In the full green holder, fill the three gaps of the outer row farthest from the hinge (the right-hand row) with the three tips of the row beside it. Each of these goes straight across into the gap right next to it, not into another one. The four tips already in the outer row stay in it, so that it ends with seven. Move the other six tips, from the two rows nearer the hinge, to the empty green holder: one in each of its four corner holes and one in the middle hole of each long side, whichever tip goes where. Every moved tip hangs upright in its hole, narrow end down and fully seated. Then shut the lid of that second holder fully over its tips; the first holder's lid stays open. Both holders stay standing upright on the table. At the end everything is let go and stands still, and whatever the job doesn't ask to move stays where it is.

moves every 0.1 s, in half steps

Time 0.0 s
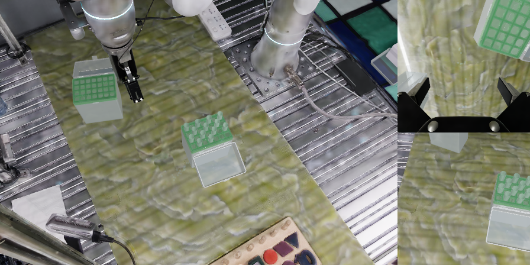C564 R459707381500600500546500411096e553557437

R509496491500490500460
R521494482500480500460
R552486460500458500460
R577482444500438500460
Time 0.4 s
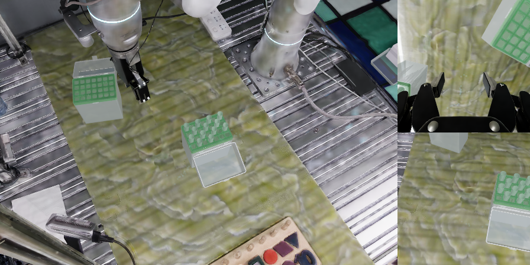C564 R465706377500600499565500424058e555557438

R593482433500428500462
R601486430502424501467
R604496432503424499484
R603504434503424499500
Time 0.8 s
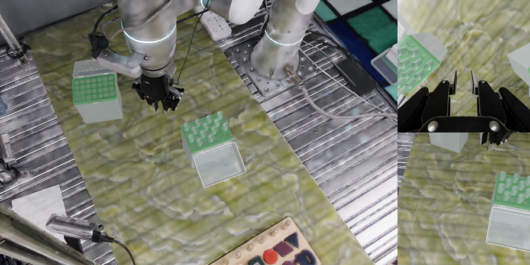C564 R483704363500600500595500470022e561556441

R597512437501428498500
R593516440501430498500
R585520442500436500500
R581524442500438500500
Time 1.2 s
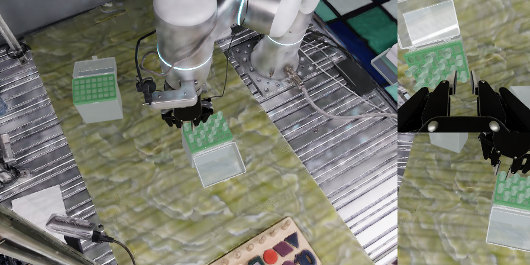C564 R500706352500600500598500520022e561556440

R560520458500454500500
R540514470500472500500
R518508485500486500500
R508504493
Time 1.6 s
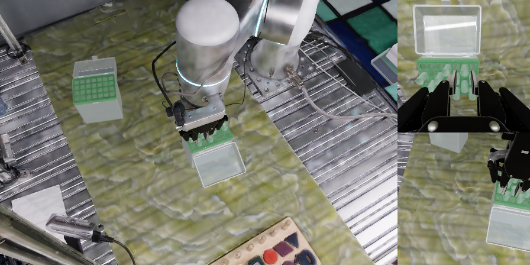C564 R506709347500600500593500537022e560556438

hold
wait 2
R501508498
R502518501
R502526505
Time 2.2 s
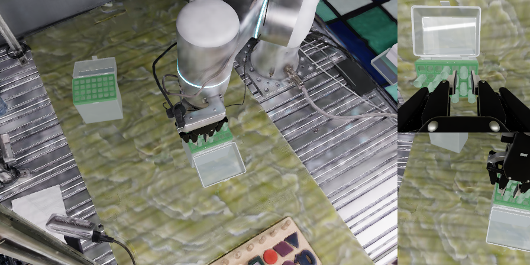C564 R506710346500600500593500538022e559556437

R502530505503502499500
R499528502
R499524497500500500500
R498514499
